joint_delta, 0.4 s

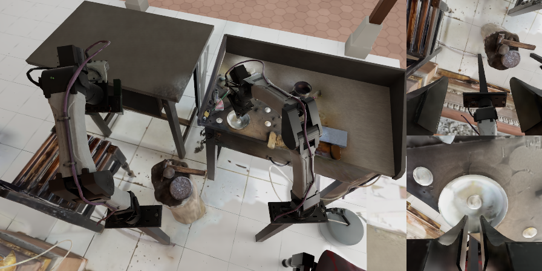R joints 24 122 99 -48 0 -1, 415 -123 54, 29 14 -95, 42 -91 0, 16. L joints 10 85 109 -87 6 9, 273 347 302, 48 -2 -88, -1 -100 1, 87. Camera -190 30 929, 50 1 -87, -2 -100 -2

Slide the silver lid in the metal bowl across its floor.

R498517479541499499499
